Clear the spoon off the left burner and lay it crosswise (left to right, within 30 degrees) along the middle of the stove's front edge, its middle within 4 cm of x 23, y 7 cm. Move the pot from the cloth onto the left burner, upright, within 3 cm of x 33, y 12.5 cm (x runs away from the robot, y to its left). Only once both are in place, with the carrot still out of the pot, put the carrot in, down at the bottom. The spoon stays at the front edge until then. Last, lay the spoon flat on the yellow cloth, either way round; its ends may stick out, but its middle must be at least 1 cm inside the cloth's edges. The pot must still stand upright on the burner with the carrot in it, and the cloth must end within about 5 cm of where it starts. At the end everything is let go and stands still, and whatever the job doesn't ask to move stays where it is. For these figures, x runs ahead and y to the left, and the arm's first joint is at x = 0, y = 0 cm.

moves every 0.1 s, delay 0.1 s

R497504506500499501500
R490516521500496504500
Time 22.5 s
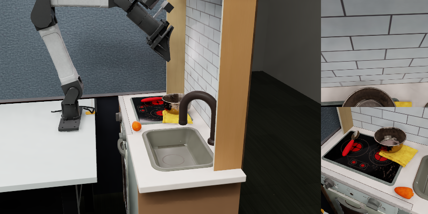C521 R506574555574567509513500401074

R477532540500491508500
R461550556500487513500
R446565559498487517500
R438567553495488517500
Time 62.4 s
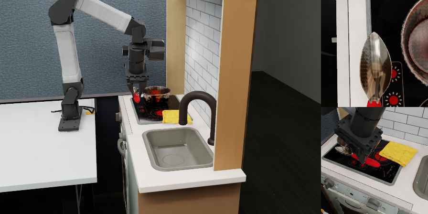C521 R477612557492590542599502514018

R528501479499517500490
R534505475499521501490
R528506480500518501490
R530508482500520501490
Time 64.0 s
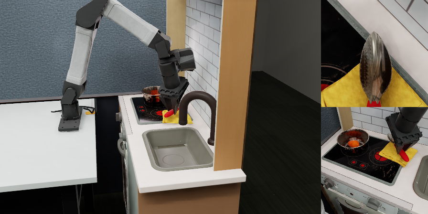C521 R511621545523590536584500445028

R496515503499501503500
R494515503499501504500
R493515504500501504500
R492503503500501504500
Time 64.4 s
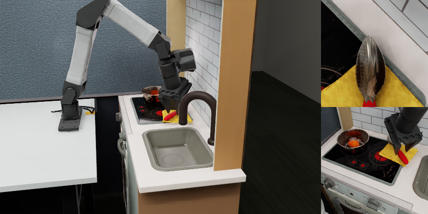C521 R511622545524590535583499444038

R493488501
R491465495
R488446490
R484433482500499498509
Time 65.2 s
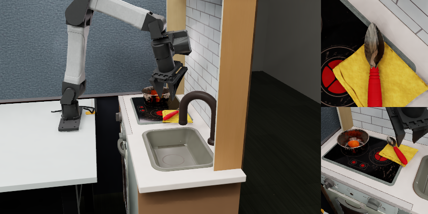C521 R504604538523591534582500442049

R487481498502497501500
R493486500502497499500
R497486500501498497500
R500486499501499496500
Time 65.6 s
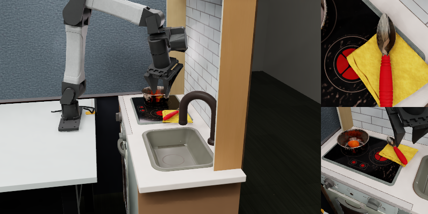C521 R500602537519592534582504444049

R501486499501499496500
R502487499501499496500
R502490500501499497500
R501495501
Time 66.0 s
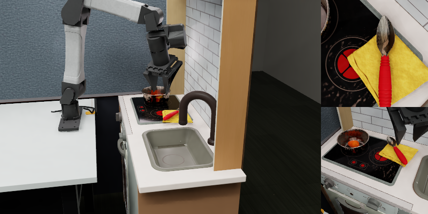C521 R500599537521591535583503444049

hold
hold
hold
hold
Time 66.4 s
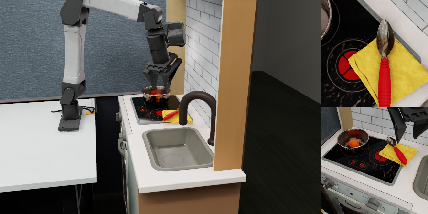C521 R500598537521591536583502445049

hold
hold
hold
hold
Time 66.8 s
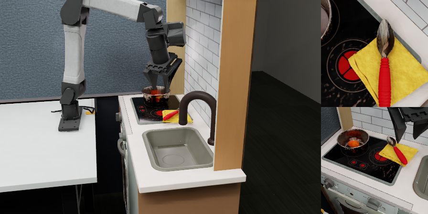C521 R500598537521591536583502445049

hold
hold
hold
hold
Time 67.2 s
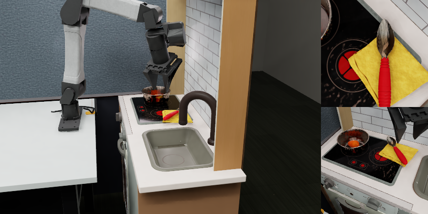C521 R500598537521591536583502445049

hold
hold
hold
hold
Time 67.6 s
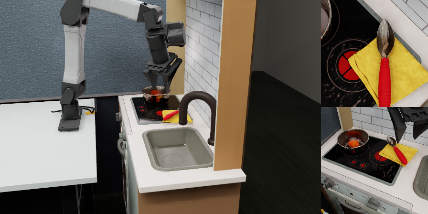C521 R500598537521591536583502445049

done
